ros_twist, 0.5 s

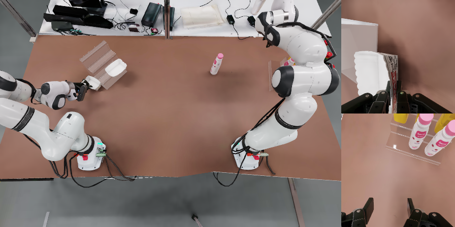R 634 -644 313, 5 -28 -96, -99 -15 -1, 59. L 461 609 24, 49 -33 -81, -68 45 -58, 7. Camera -205 0 1213, 35 -1 -94, 0 -100 1

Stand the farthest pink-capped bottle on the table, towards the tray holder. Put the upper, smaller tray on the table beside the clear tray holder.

right_twist: {linear: {x: 0.021, y: -0.293, z: 0.051}, angular: {x: -0.09, y: -0.02, z: 0.01}}
right_gripper: {position: 0.059}
left_twist: {linear: {x: 0.000, y: 0.000, z: -0.001}, angular: {x: 0.00, y: 0.00, z: 0.00}}
left_gripper: {position: 0.007}
